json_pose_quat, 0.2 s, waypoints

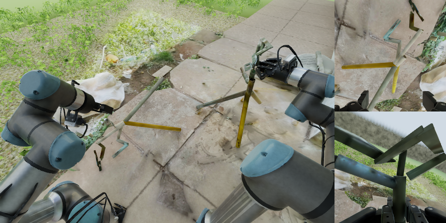R 764 -296 509, 70 67 -23, 70 -61 37, 21. L 371 361 428, 49 0 -87, 1 100 0, 88. Camera 4 -19 945, 63 15 -76, 23 -97 0
{"right": {"position": [0.764, -0.296, 0.509], "rotation": [0.115, -0.656, -0.429, -0.610], "gripper": 0.021}, "left": {"position": [0.371, 0.361, 0.428], "rotation": [0.251, 0.007, 0.968, -0.001], "gripper": 0.088}}

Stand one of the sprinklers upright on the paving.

{"right": {"position": [0.781, -0.313, 0.501], "rotation": [0.138, -0.666, -0.413, -0.605], "gripper": 0.000}}
